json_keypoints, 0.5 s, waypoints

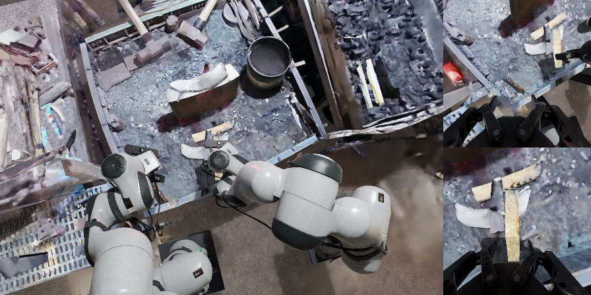R 353 68 62, 10 0 -100, -23 -97 -2, 76. L 344 351 262, -1 1 -100, -42 -91 0, 84. Camera 198 92 1304, 18 -5 -98, -25 -97 0
{"right": {"points": [340.8, 68.2, 181.3, 363.6, 114.5, 62.8, 341.5, 21.0, 60.9]}, "left": {"points": [345.0, 350.0, 382.0, 322.0, 303.9, 261.8, 366.2, 398.0, 262.2]}}

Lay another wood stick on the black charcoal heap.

{"right": {"points": [340.3, 68.0, 183.7, 363.2, 114.3, 65.3, 341.1, 20.8, 63.4]}, "left": {"points": [345.1, 350.1, 382.3, 322.2, 304.2, 262.1, 366.1, 397.7, 262.4]}}
